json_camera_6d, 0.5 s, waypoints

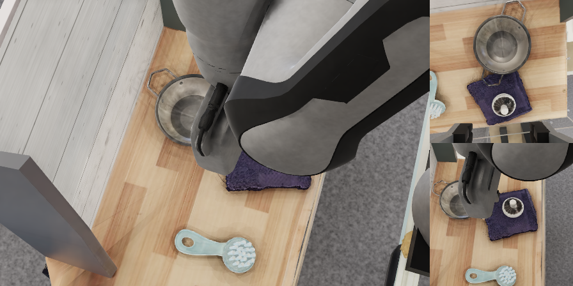R 45 -42 730, 17 39 91, 40 -87 30, 51. Camera 804, 0 -33 -94
{"arm": {"position": [0.045, -0.042, 0.730], "rotation": [-0.903, -0.307, 0.300, 0.395, -0.868, 0.302], "gripper": 0.051}}

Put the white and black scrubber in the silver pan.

{"arm": {"position": [0.053, -0.033, 0.761], "rotation": [-0.889, -0.317, 0.329, 0.417, -0.858, 0.301], "gripper": 0.051}}
